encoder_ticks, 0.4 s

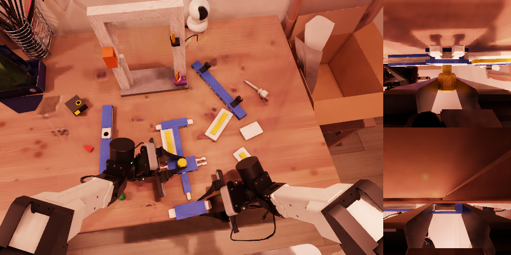R joints 24 105 32 15 -53 -54, 221 -52 10, -5 87 -50, -100 -6 0, 38. L joints -24 121 56 28 56 34, 350 -9 43, 7 -93 -35, 100 7 3, 26. Camera 152 -4 752, 40 -7 -91, -16 -99 0
2324,3248,2407,2220,1440,1437,38,1776,3421,2683,2372,2680,2440,26

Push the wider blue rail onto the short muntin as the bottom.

2319,3251,2414,2202,1439,1428,0,1772,3426,2676,2344,2666,2447,0
